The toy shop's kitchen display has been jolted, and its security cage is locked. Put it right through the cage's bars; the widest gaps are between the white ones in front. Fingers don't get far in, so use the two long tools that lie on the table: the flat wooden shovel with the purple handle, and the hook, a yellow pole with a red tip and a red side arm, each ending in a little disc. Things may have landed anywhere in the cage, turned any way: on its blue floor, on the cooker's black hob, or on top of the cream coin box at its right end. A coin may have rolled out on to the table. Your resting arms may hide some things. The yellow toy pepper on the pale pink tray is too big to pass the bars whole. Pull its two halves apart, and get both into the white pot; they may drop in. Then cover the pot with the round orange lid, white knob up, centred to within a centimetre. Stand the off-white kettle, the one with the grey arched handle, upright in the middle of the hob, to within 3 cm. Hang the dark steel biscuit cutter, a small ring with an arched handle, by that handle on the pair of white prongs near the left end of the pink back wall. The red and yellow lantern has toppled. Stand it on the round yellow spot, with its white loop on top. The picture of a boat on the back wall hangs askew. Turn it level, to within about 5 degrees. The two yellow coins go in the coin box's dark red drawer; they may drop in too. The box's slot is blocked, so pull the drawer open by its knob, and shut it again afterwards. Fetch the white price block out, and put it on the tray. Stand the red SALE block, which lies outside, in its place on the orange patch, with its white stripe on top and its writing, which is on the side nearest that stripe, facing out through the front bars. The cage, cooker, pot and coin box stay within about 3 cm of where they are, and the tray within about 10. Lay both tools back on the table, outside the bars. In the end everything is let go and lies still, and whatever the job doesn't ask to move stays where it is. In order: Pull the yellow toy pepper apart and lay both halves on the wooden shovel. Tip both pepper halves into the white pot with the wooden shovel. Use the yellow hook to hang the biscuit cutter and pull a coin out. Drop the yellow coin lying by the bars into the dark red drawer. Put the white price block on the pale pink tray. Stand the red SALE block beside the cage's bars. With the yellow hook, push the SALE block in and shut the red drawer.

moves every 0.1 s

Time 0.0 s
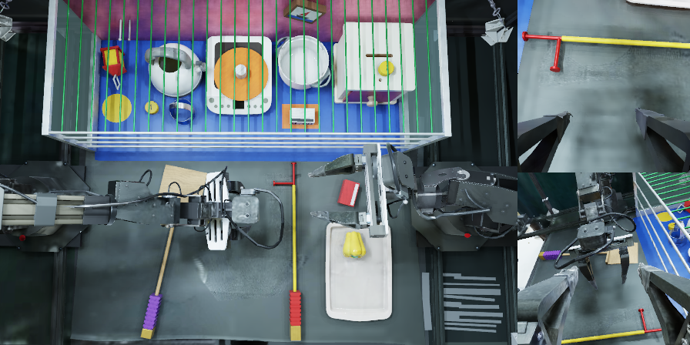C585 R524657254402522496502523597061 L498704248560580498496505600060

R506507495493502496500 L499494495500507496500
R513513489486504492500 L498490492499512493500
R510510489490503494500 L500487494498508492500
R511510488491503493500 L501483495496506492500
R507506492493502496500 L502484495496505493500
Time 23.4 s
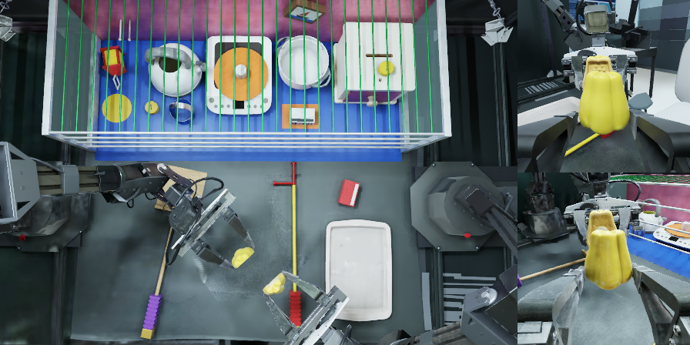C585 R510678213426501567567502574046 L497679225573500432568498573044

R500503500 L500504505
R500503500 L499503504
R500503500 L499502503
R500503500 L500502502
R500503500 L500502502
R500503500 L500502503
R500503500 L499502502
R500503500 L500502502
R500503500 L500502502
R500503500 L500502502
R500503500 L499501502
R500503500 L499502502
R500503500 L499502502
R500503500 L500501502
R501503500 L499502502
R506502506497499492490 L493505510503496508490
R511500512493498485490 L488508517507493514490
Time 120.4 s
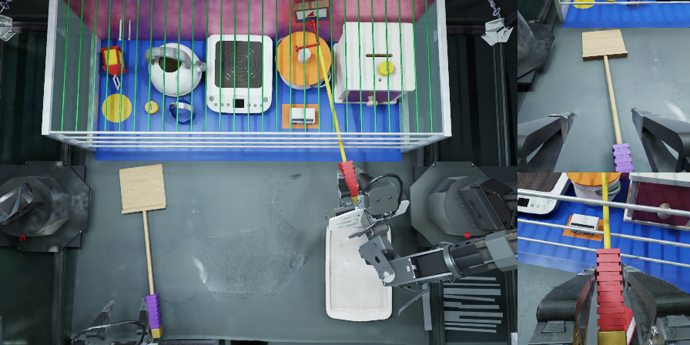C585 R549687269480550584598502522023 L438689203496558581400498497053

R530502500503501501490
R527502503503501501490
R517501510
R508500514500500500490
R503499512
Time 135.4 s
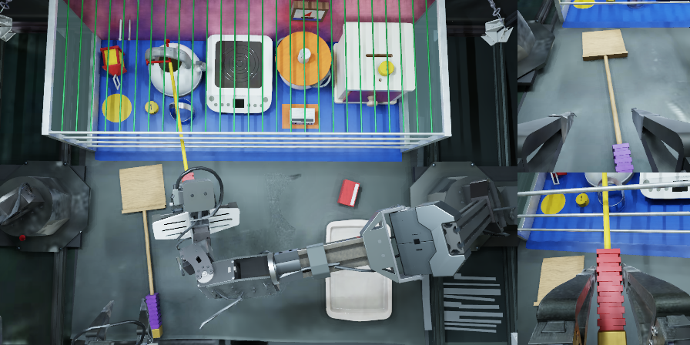C585 R468683261473562573596524516023 L438689203496558581400498497053

R499512491510498500490
R499512492511498501490
R498510494511499501490
R498510497511499501490
R498510497511499501490
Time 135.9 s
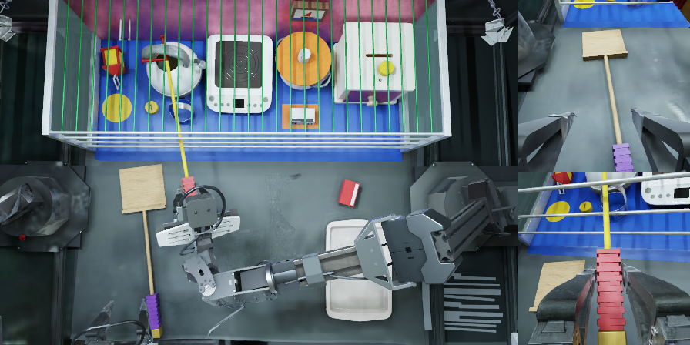C585 R467686260471551581595524519023 L438689203496558581400498497053

R497509498511499501490
R497509498511500502490
R498505500508500501490
R498499501505500501490
hold
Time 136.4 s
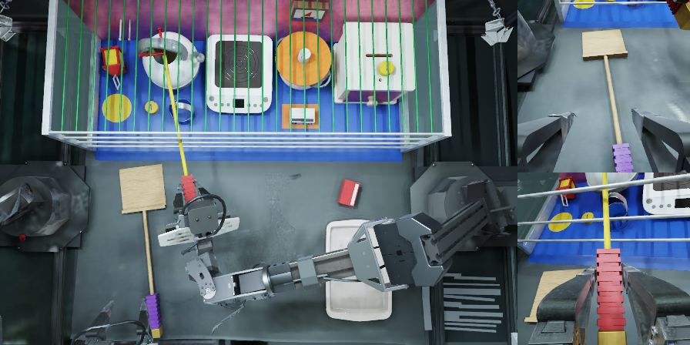C585 R467687262471543586595524520023 L438689203496558581400498497053

hold
R499501498
R499501498
R499501498
R499501498
R499502498
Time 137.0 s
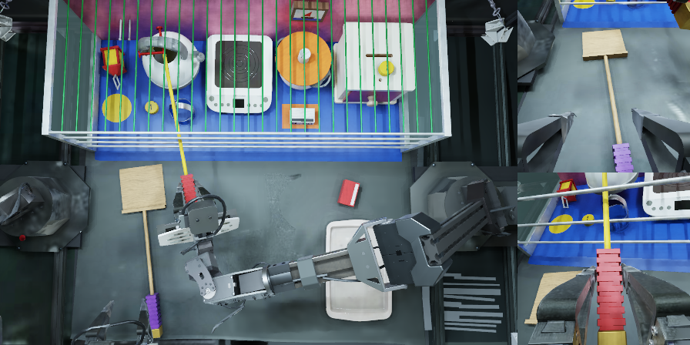C585 R467687262471542586595525521023 L438689203496558581400498497053

R499501498
R499501498
R499501498
R499501498
R499501498
R499501498
R499500498
R499499498
R500500497
R500500497
R500500498
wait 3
R510497498
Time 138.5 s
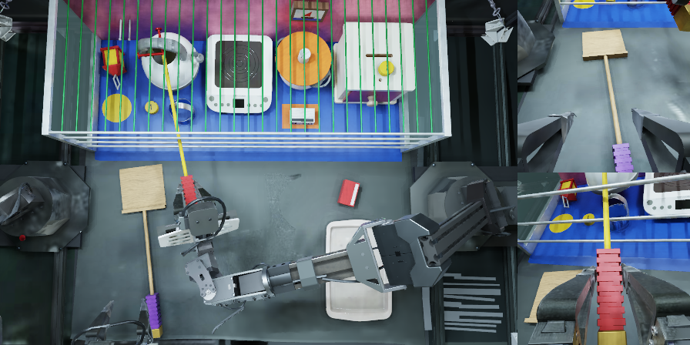C585 R467688261470541586595524521023 L438689203496558581400498497053

R521495496499499500490
R530493497
R533487497498499500490
R534489501
R534492502499500499490
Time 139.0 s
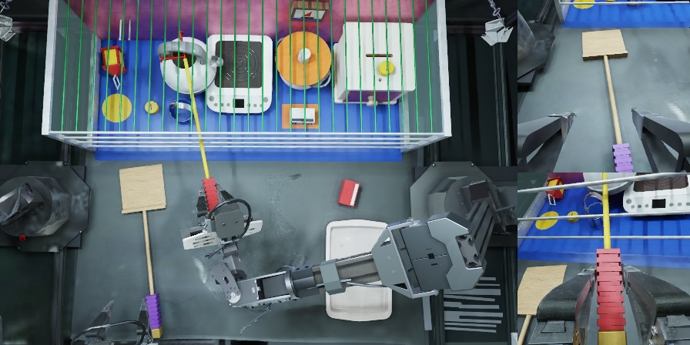C585 R479688260471542586595523521023 L438689203496558581400498497053

R535494503499501499490
R535495502499501498490
R535496502
R536497502498501499490
R535497502
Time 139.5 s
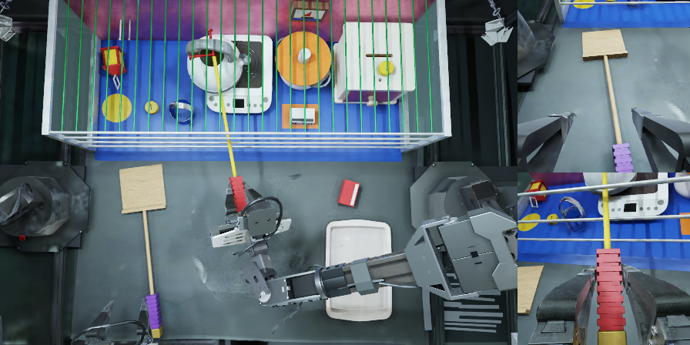C585 R493687261472543586595522520023 L438689203496558581400498497053

R531498502498501498490
R526499501
R522499502498501498490
R520500501497501498490
R515500501498501498490
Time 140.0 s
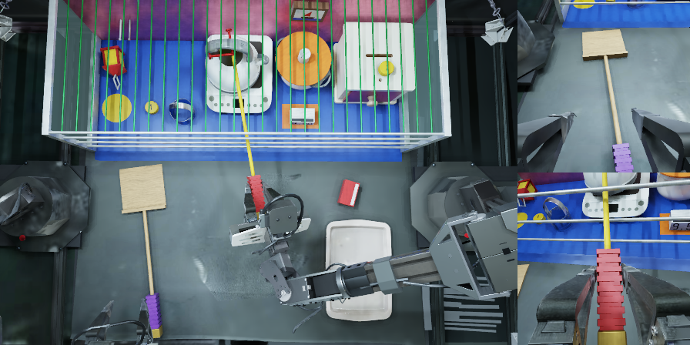C585 R501686261473545585596521519023 L438689203496558581400498497053

R510499501497501498490
R507499502495501497490
R506498502494501497490
R505498503494501497490
R504497504494502497490
